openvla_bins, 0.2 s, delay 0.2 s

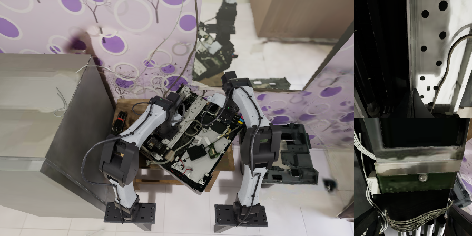R 237 -8 983, 10 43 90, 59 -75 30, 74. L -54 84 945, -2 51 86, 81 52 -28, 2. Camera 965, -1 -53 -84

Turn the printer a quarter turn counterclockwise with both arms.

123 119 134 126 121 115 88 132 132 125 128 119 116 0
